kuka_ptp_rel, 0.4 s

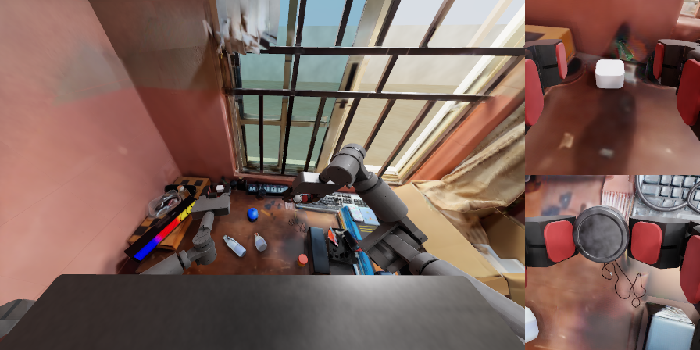R joints 150 -95 46 81 30 -106 -128, 635 -191 140, 35 14 -93, 2 -99 -14, 16. L joints -91 -95 137 -77 72 56 -87, 780 292 82, 92 14 -37, 14 -99 -4, 106. Torso joints 582. Base. Head 0 43. Camera 134 -1 795, 73 0 -68, 0 -100 0

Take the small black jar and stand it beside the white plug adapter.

R: PTP_REL {A1 0.00, A2 0.04, A3 -1.28, A4 1.59, A5 0.76, A6 0.70, A7 -12.80}
R: GRIP(6.1)
